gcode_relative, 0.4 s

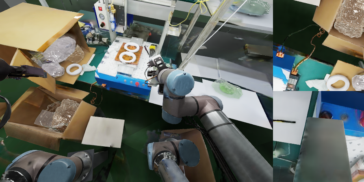R 438 -210 321, 73 -10 -68, 14 99 1, 60. L 368 358 424, 49 -2 -87, 1 100 -2, 88. Camera 73 -1 760, 48 -13 -87, -13 -99 8

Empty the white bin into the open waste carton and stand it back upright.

T1 G91 G1 X0.2 Y116.1 Z1.6 A0.2 B-1.2 C14.1 S20.6
